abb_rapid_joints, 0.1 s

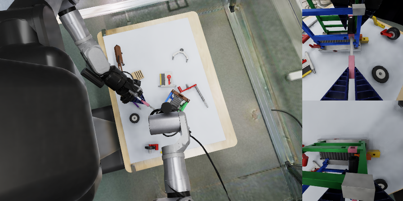R joints -60 -26 80 -91 -49 66 41, 294 8 90, 13 10 -99, -73 -66 -16, 31. L joints -8 58 -74 -109 -59 23 -1, 210 102 89, 53 -59 -61, -74 -67 1, 13. Camera 211 -50 995, 4 16 -99, 97 -24 0
T_ROB_R: MoveAbsJ [-60.5,-26.2,80.1,-90.8,-48.9,65.7,41.5], vmax, fine, tool0;
T_ROB_R: g_MoveTo 31.3;
T_ROB_L: MoveAbsJ [-8.3,58.1,-74.2,-109.5,-58.7,22.9,-1.3], vmax, fine, tool0;
T_ROB_L: g_MoveTo 12.9;

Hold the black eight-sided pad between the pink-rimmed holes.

T_ROB_R: g_MoveTo 37.8;
T_ROB_L: g_MoveTo 0.0;
